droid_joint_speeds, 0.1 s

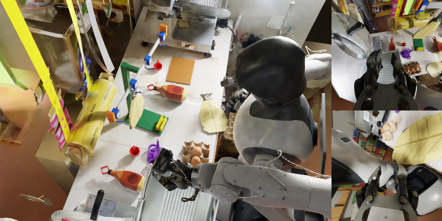R joints 22 51 -49 -130 29 -47 64, 133 -208 55, 25 95 -17, 44 -27 -85, 36. L joints 41 70 -70 -125 -64 -12 -36, 352 343 409, 81 -10 -58, -12 -99 0, 23. Camera 239 700 1335, 14 -53 -84, -97 -26 1

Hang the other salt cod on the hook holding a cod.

[0.01, 0.64, -0.22, 0.05, 0.03, 0.06, 0.04, 0.70, 0.00, 0.00, 0.00, 0.00, 0.00, 0.00, 0.00, 0.80]
